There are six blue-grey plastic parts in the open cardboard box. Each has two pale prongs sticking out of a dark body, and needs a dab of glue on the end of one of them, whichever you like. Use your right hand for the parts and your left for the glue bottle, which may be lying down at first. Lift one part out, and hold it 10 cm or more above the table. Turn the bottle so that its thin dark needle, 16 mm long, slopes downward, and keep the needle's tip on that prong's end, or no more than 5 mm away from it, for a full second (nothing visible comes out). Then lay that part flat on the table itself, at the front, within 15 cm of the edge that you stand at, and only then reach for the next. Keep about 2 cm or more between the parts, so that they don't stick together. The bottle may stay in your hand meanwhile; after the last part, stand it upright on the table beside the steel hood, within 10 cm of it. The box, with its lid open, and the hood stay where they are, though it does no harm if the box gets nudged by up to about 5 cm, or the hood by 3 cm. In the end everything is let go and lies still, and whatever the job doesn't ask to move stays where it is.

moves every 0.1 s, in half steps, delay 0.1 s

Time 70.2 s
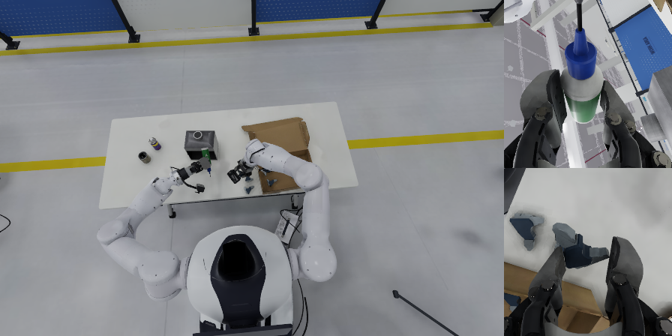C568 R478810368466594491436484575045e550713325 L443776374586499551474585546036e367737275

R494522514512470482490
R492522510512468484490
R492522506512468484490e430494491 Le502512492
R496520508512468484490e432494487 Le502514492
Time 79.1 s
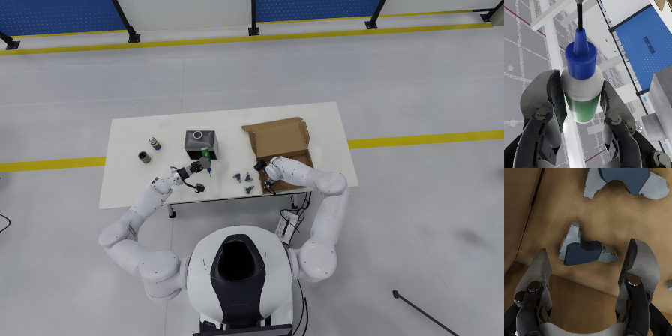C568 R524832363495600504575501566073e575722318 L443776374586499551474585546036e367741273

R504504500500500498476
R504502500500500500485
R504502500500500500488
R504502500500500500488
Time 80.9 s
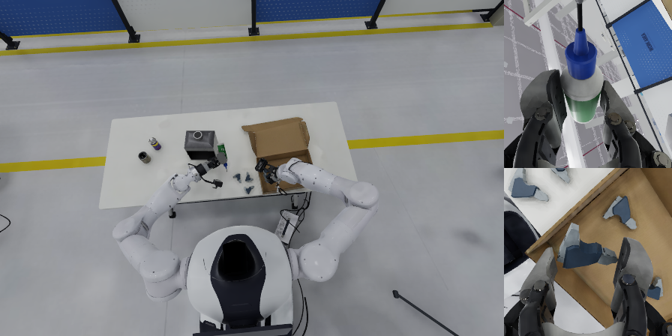C568 R516806364459588522547500588062e596714305 L464776381583498556472585544036e376748280

R444470503513478526490 L568504513500496500490
R468484501506488514490 L538502509
R476492500502490512490 L534502503500498500490
R468488503504486516490 L538504503500496500490
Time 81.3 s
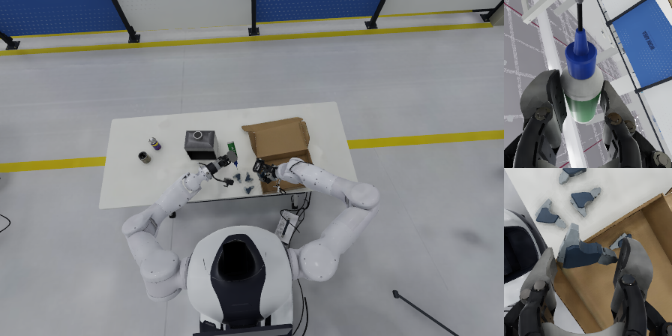C568 R507802364444580521536500593062e597715304 L475777383581498559470585544036e382751284

R470490503504486516490e496520502 L548504499
R484494502502492508490e500516500 L526504499
R486494502502494508490 L516506500498498500490
R482492502504492508490 L516506500
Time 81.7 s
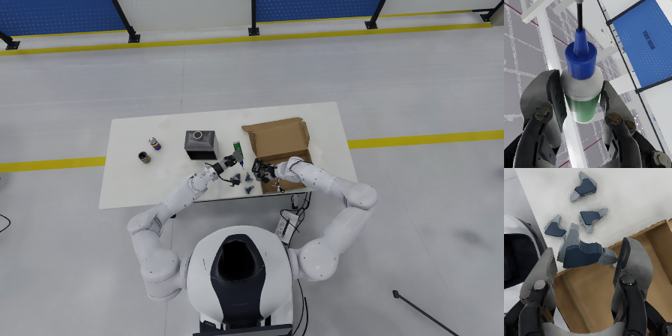C568 R503800364435574518528501596062e596717305 L482777384580498559470585544036e386753286

R482496502502492508490 L524506494500498500490
R484496502502494508490 L520506496e506496510
R488496502502496506490 L516504496e504492512
R488494500500496506490 L514502498
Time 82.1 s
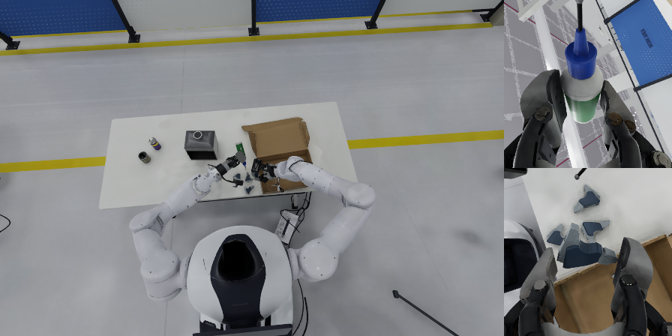C568 R500800364431570516523500597062e595719305 L486779383579498561469585543036e387753287

R488494502502494506490 L514502498500498498490
R488496502502494506490 L514502500
R492496500 L510504498
R496496502 L504502500e500496504
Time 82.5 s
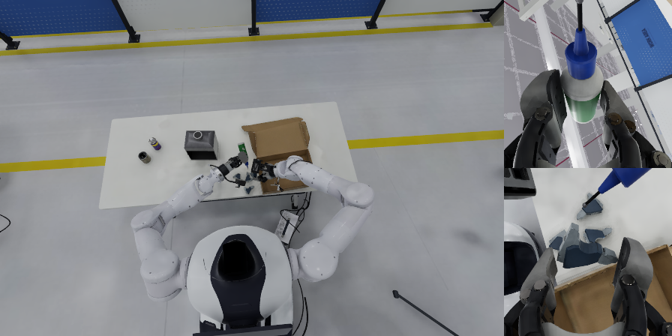C568 R497799364428568514520501598062e595719306 L489779383579498561469585543036e389753288

R498496502 Le498494504
hold
L496500502
L496500502
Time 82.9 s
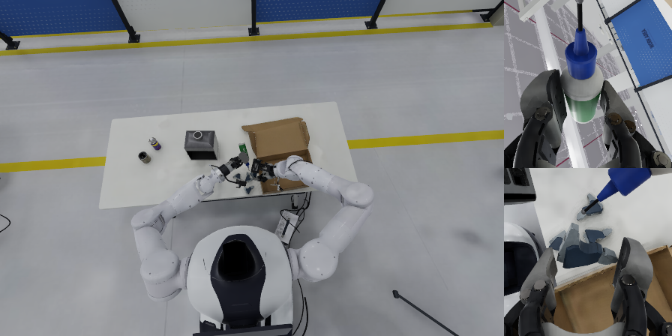C568 R497799364428568514520501598062e594719306 L489779383579498561469585543036e389752289

hold
hold
hold
L502504496
L506508492
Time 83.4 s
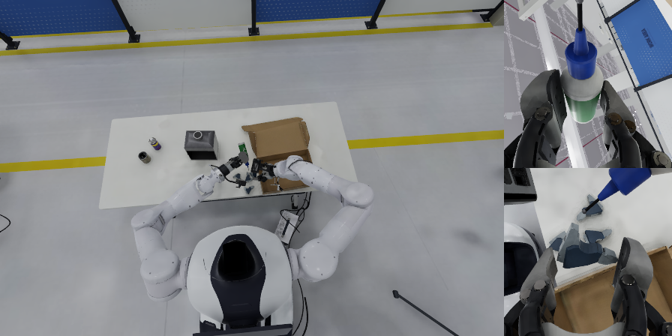C568 R497799364427567514520501598062e594719306 L489779383579498561469585543036e389752289

L508508492
L508506492
L508504492e498490508
L508504492e498488508
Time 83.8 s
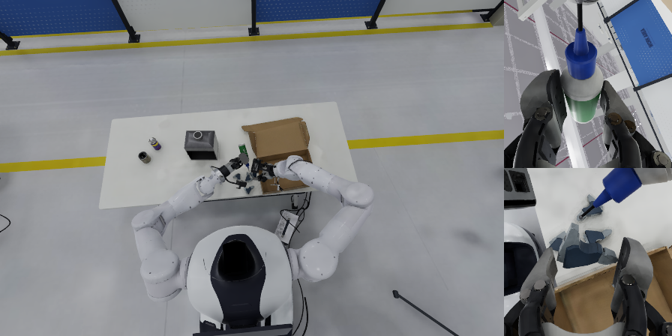C568 R497799364427567514520501598062e594719306 L490781382579498562469585543036e389753289

L508502492
L504500496
hold
hold
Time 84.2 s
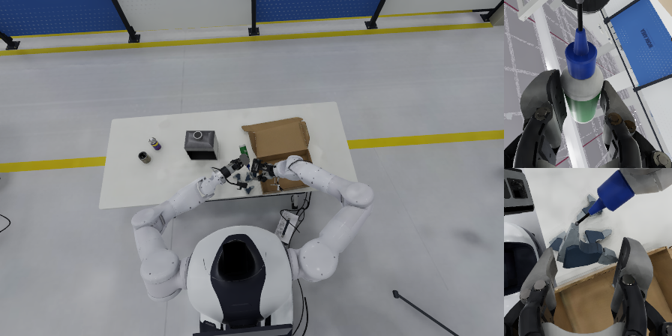C568 R497799364427567514520501598062e594719306 L490781381579498561469585543036e389751289

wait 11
L494492510
L486484522
R492504496500496494490 L457476525
R484510490502492490490 L432470519
R482510488502492488490 L428470513
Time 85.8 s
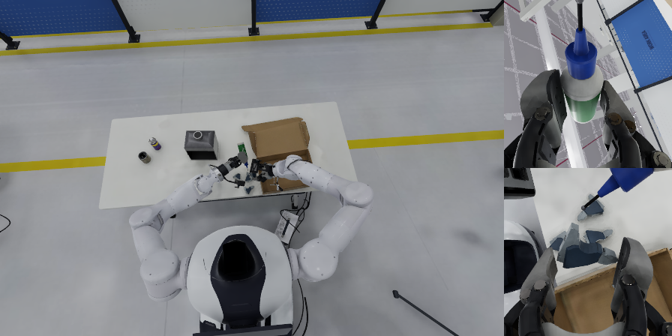C568 R496799364429569513518500598062e593719307 L486778383580498560470585543036e386749289

R480516484502488484490 L434468509
R472516483502484482490 L432468507
R474518485502484482490 L432470507
R478520486504486480490 L432470507
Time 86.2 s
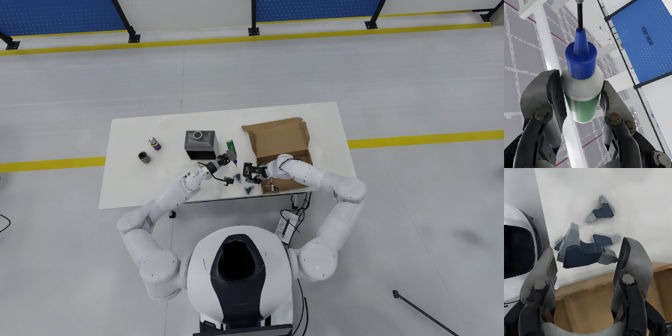C568 R490801361436576508508497600062e588718312 L473772384580498561470585543036e378744286

R478522484504484478490 L430468507
R478520484504484482490 L432470509
R478524486506486482490 L432470509
R478530486510486482490 L430470507
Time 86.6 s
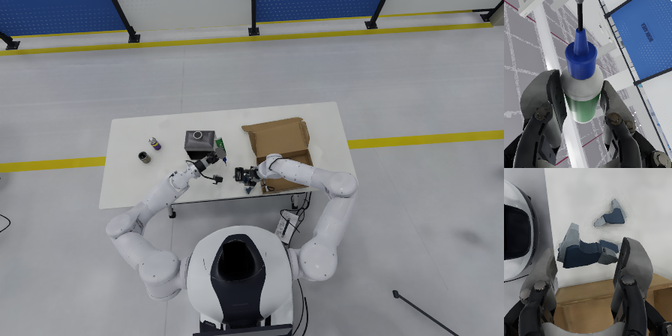C568 R485805358446584503496494600062e580717317 L460767384580498560470585543036e372740281

R474528485510484484490 L430470509
R480530486510486482490 L432470507
R480530488512486482490e460514513 L428470507
R482530488510486484490e462514511 L428470509
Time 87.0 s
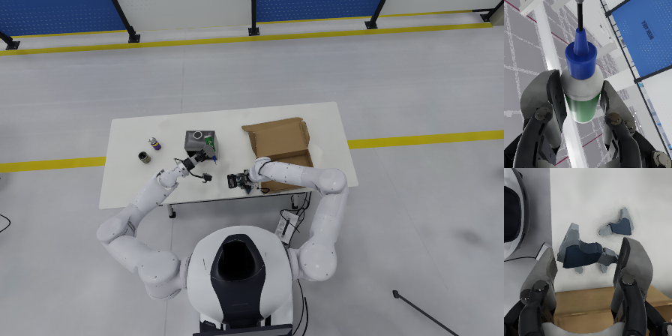C568 R480810355456590505484487598062e571717320 L448761384580498560470585543036e367735277

R480534486510482482490 L456482509
R482540488514478476490 L482492508
R486546486505478474490 L494498504
R490550488497478472490 L494498504
